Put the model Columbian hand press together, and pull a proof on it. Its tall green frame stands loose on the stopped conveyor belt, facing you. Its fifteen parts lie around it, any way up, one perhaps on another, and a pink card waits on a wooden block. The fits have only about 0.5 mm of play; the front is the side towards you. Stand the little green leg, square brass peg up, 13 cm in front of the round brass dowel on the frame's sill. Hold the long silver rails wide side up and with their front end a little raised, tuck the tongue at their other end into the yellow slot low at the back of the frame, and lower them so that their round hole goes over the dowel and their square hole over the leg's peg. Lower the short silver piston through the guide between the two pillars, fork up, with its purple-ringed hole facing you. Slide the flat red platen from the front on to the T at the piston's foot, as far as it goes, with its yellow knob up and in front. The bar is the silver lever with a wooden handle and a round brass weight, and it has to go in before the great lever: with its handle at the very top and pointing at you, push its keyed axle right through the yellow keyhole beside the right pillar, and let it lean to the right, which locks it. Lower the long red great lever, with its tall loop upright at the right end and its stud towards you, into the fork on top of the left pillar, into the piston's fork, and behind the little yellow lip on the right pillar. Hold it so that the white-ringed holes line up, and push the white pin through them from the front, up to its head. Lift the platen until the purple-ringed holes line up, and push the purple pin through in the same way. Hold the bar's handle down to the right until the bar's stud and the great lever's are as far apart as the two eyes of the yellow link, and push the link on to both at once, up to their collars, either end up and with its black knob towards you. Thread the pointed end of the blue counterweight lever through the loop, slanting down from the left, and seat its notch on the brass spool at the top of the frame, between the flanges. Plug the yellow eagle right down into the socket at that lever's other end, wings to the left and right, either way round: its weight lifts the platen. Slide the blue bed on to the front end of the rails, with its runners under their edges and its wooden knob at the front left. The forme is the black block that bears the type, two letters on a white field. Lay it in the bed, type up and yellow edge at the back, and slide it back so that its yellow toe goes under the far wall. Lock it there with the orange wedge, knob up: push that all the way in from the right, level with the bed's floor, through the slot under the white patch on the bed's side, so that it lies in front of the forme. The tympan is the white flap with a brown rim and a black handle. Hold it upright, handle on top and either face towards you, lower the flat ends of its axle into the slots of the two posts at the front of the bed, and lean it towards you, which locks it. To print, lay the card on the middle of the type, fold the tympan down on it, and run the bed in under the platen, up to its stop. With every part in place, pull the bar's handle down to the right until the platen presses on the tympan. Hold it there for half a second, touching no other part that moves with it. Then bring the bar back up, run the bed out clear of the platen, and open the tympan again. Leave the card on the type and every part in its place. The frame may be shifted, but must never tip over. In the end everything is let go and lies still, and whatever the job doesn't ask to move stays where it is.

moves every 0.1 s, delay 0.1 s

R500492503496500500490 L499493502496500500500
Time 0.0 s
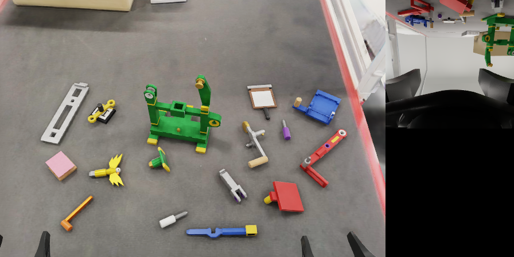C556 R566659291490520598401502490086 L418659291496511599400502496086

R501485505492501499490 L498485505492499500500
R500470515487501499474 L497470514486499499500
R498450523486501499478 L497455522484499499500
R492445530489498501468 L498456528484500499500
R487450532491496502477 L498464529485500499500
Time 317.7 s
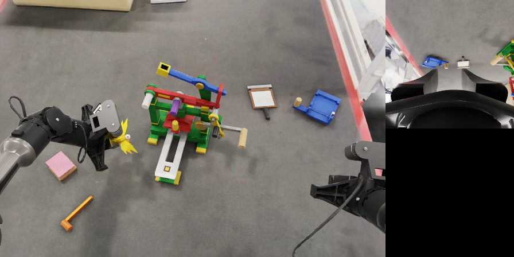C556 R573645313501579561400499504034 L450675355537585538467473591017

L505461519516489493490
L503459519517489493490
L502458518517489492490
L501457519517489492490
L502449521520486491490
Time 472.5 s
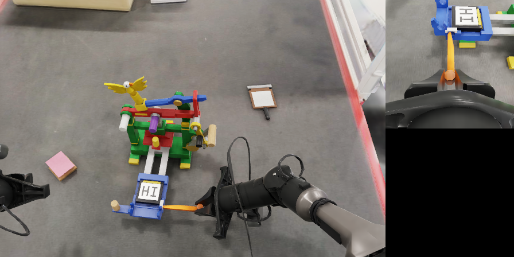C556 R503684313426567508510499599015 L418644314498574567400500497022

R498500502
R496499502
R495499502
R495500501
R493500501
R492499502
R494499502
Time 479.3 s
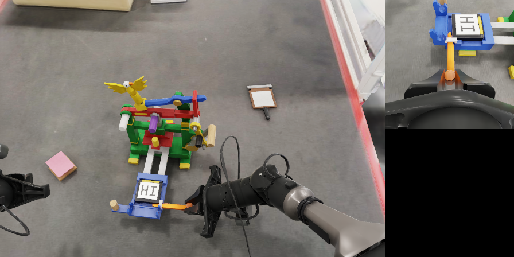C556 R497684314426567509511498599015 L418644314498574567400500497022

R496500502
R494500504499501501490
R494500504
R493501504
R492502504
R493501502
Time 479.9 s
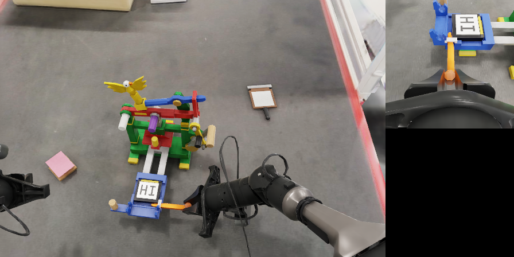C556 R496684314426567509512499599015 L418644314498574567400500497022

R494499500501499500490
R495499500
R496500501
R497500501
R497500501
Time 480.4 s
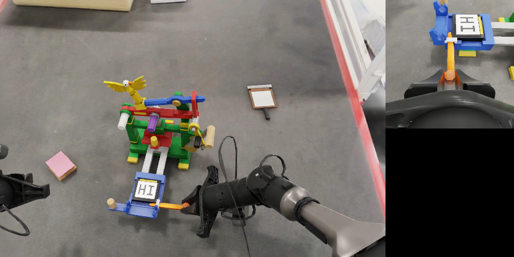C556 R495684314426567510512499599015 L418644314498574567400500497022

R497500501
R497500501
R497500501
R497500501
R498499498
R498498496500499500490
R499500497500501500490
R501501499
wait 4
R501504500499501501490
R502508500498501503490
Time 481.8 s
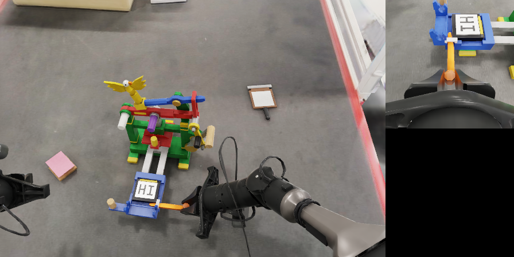C556 R495684314426567511514499599015 L418644314498574567400500497022

R501505499500502501490
R499501498502503499490
R497496502502502496490
R496492506502502495490
R499496508500499496490
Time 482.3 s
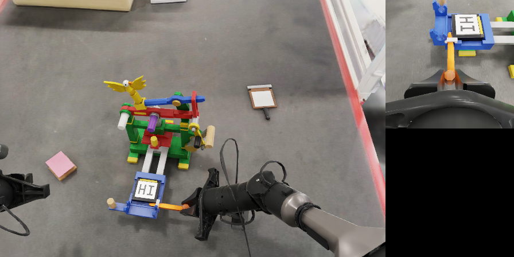C556 R495684313427567513516498599015 L418644314498574567400500497022

R501501509499496497490
R502501509500497499490
R501504505499498501490
R501507502498499503490
R502508501498499503490
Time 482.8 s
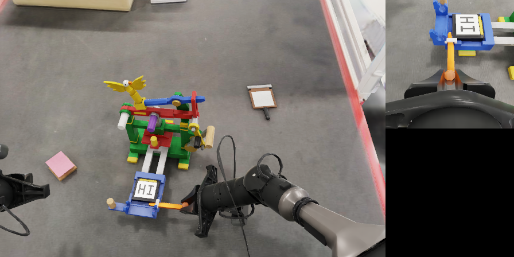C556 R495683314427568510512499599015 L418644314498574567400500497022

R499503498499500502490
R497499496500501500490
R498499497
R498500498
R498500498
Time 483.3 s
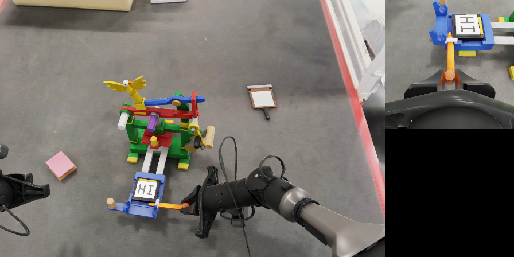C556 R495684314426567511514499599015 L418644314498574567400500497022

R499500499
hold
R498500499
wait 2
R497500500
R494500501501500500490
R493501502
R492502502
R493500500
R493499499
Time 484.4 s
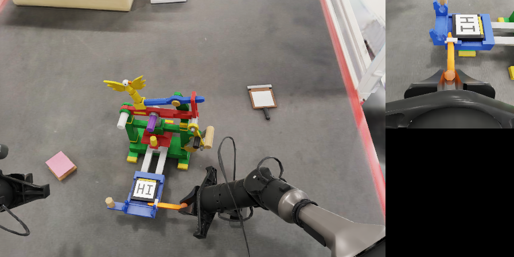C556 R494684314426567512515499599015 L418644314498574567400500497022

R494499500
R495499500
R495499500
R496499500
R496500500
R496500500
R496499500
R496499500
R496498497500499500490
R496497495499499501490
R498498497500500500490
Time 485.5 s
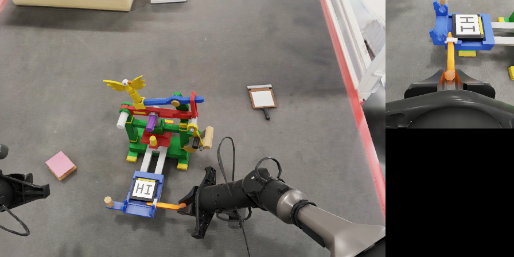C556 R493684314427567512516499599015 L418644314498574567400500497022

R501500499500501500490
hold
hold
hold
hold
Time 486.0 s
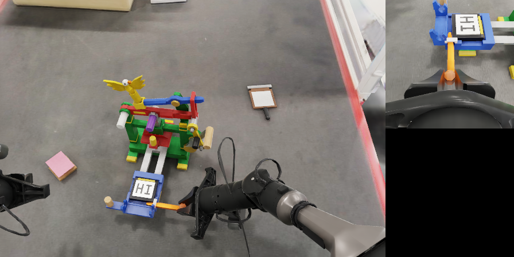C556 R493684313427567513517500599015 L418644314498574567400500497022

hold
R501505500
R502509500499500502490
R501506499501501500490
R499501498502502498490
R497496501502502496490
R495492503502500495490
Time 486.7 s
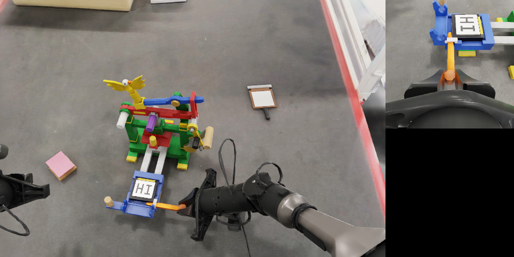C556 R493684313427567515518497598015 L418644314498574567400500497022

R498497507500498496490
R501502509499496497490
R501503509500497499490
R501505505499497501490
R501508502499498502490
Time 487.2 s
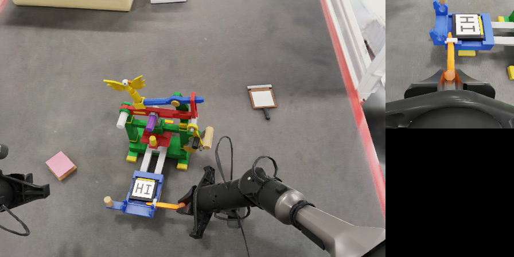C556 R493683314429569513516498599015 L418644314498574567400500497022

R501509501499498503490
R499504499499500502490
R497499497499502501490
R497499498
R498500499
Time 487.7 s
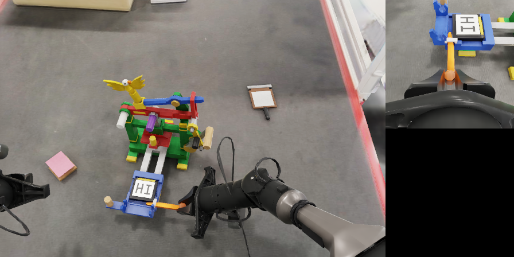C556 R493684314427567513516499599015 L418644314498574567400500497022

R498500500
R498500500
R498500500
R498500500
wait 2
R496501502
R494501503
R494501503
R492501504
R491502504
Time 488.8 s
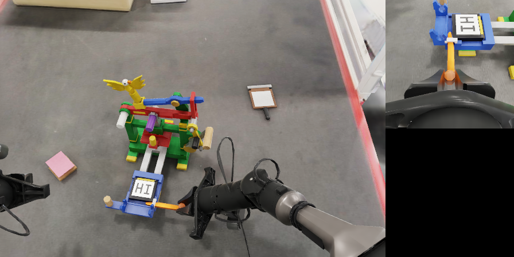C556 R493684313427567513517499599015 L418644314498574567400500497022

R492501502
R493499500
R495499500
R495500501
R495500501
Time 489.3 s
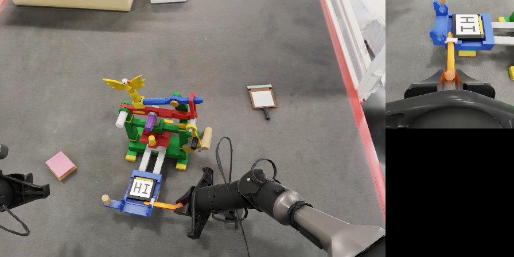C556 R492684314427567513518500598015 L418644314498574567400500497022

R496500501
R496500501
R496500501
R496500501
R496500501
R496499499
R497498497501499501490
R499499498501500500490
R501501499501501500490
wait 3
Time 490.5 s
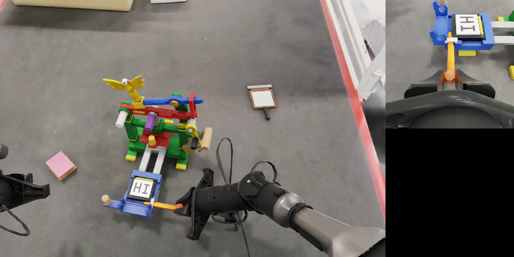C556 R491684313427567515519499598015 L418644314498574567400500497022

hold
R498501501
R496501502
R495502502501499499490
R494503502
R492502502
R491502502
R492500502
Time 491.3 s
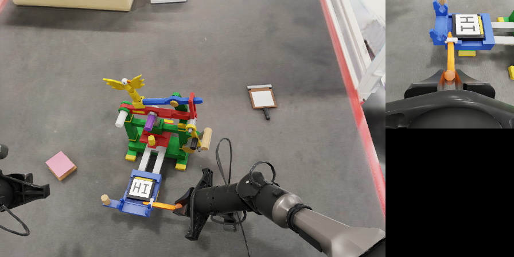C556 R491684313427567515519499598015 L418644314498574567400500497022

R492499501499500500490
R493499501
R494499501
R494500501
R494500502
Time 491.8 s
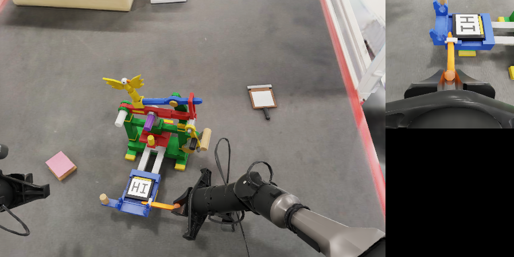C556 R490684313428567515520499598015 L418644314498574567400500497022

R494500501
R495500501
R495500501
R495500501
R495500501
R496500501
R496500501
R496500501
R497498499501499501490
R497497497501500502490
R499499498501501501490
R501501498500502500490
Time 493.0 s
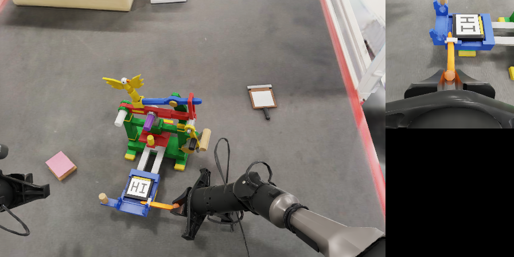C556 R489684313428567516521499598015 L418644314498574567400500497022

hold
hold
hold
hold
hold
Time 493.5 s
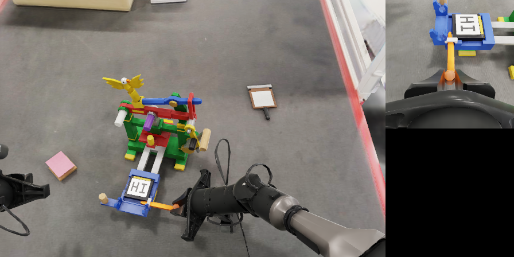C556 R489684313428567517522499598015 L418644314498574567400500497022

hold
hold
R502504500499500501490
R503509500497500502490
R501505499500501501490
R499500498502501499490
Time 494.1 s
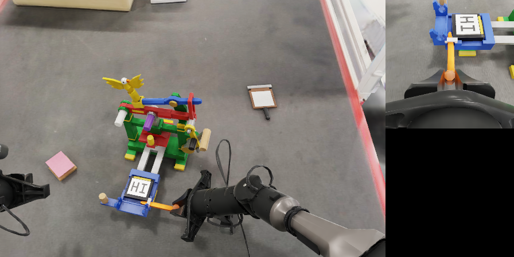C556 R489684313427566517523500597015 L418644314498574567400500497022

R498495501502501497490
R496491503501500496490
R499496507500498496490
R502500510499496497490
R502501509500496499490
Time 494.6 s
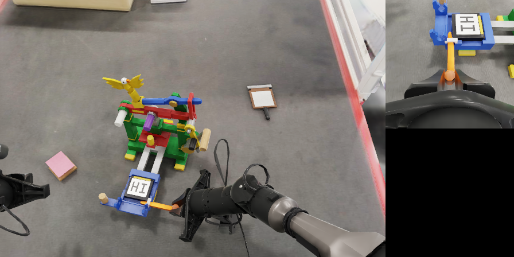C556 R489683313430569517522499597015 L418644314498574567400500497022

R501504505499497501490
R501507502499498503490
R501508501499498503490
R498504499500500502490
R495499497501501501490
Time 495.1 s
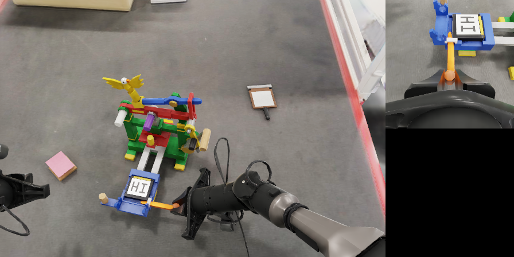C556 R489684313427567515521500598015 L418644314498574567400500497022

R497499498
R497499499
R497500500
R497500500
R497499500
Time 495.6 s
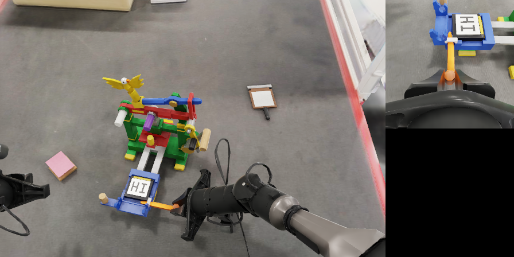C556 R489684313428567517522499598015 L418644314498574567400500497022

R497499500
R497500500
R497499500
R494500500
R491500500
R490500501501499500490
R489500501
R489500502
R492500502
R495499501500498500490
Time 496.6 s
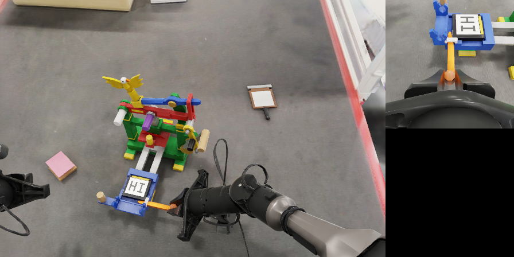C556 R488684313428567517523500597015 L418644314498574567400500497022

R496499501
R496499501
R496499501
R496499502
R496499501
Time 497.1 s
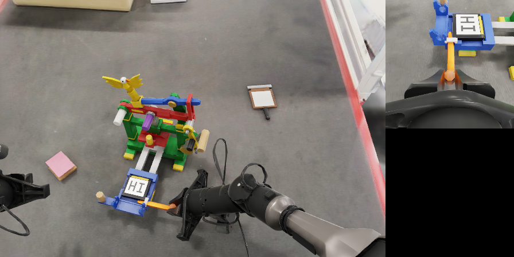C556 R487684313428568517523500597015 L418644314498574567400500497022

R496499501
R496500501
R496499501
R497497499501499501490
R497496498501500502490
R499496497
R501497496501501502490
R503498496501501501490
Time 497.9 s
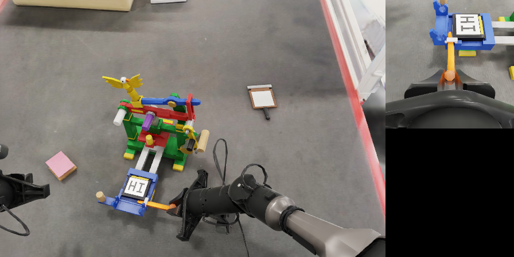C556 R487684313428567518524500597015 L418644314498574567400500497022

R505500497501502500490
R505500499
R504499500
R504499501
R504499501
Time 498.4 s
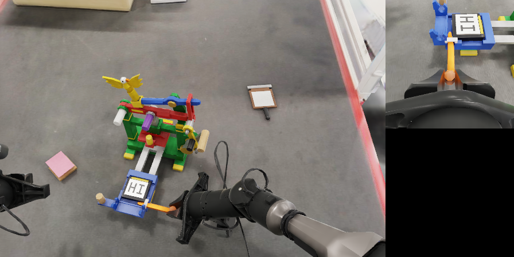C556 R488684312428567519525500597015 L418644314498574567400500497022

R504499501
R504499501
R503499501
R502499501
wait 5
L508503505497502500506
L517507511494505500506
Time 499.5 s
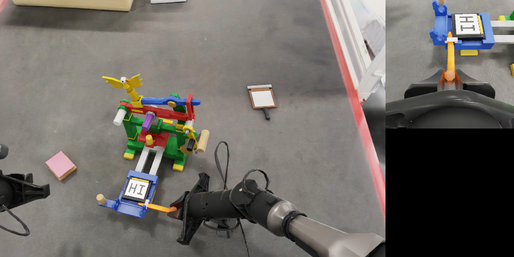C556 R488684312428567519525499597015 L418645314498574567400500497025

L527512515491506499515
L531515517489507499513
L531515515489506499506
L532516513489506500511
L533517510490505500511
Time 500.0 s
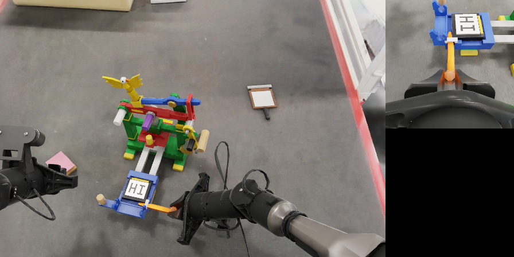C556 R488684312428567519525499597015 L432651321506583555400502508045

L531517508490505501505
L531518506490505502511
L532518505490505502511
L531518503490505503506
L530519501491504503511
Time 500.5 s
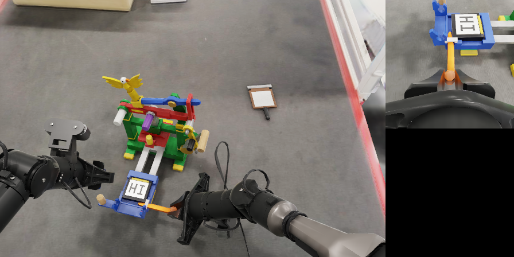C556 R488684312428567519525499597015 L447661325509590543401503516061

L530520500491504503510
L528519499492504504500
L519512498494503503500
L514509495495502503510
L511507495495501503510
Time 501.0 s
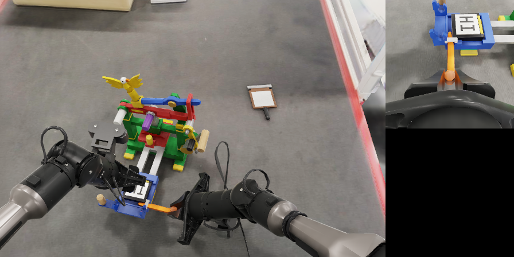C556 R488684312428567519525499597015 L459670326509594534402502521073

L511506494496501502505
L508504494496501502500
L505502494497500502500
L504499495498500502500
L503498494
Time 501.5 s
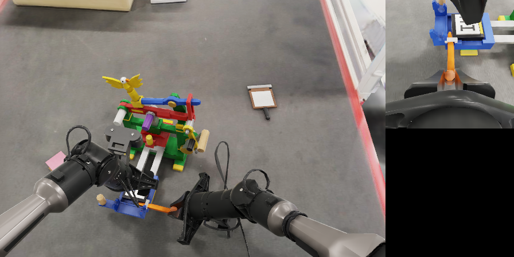C556 R488684312428567519525499597015 L464675326508595529403501523080

L502497495498500502500
L502497495
L502496496498501502500
L499495495
L497493495
